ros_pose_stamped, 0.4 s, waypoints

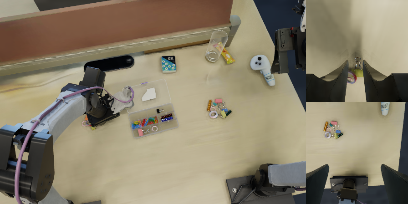R 272 -359 317, 44 -1 -90, -3 -100 0, 87. L 306 182 26, 6 -25 -97, -98 -22 -1, 23. Camera 3 43 868, 38 -6 -92, -16 -99 0
right_pose: {position: {x: 0.2716, y: -0.3592, z: 0.3166}, orientation: {x: 0.974, y: -0.015, z: 0.228, w: 0.001}}
right_gripper: {position: 0.0870}
left_pose: {position: {x: 0.3063, y: 0.1820, z: 0.0261}, orientation: {x: 0.774, y: -0.620, z: 0.101, w: 0.077}}
left_gripper: {position: 0.0234}

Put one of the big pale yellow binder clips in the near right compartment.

right_pose: {position: {x: 0.2718, y: -0.3592, z: 0.3167}, orientation: {x: 0.973, y: -0.015, z: 0.228, w: 0.001}}
left_pose: {position: {x: 0.3030, y: 0.1821, z: 0.0147}, orientation: {x: 0.777, y: -0.619, z: 0.082, w: 0.081}}
left_gripper: {position: 0.0210}
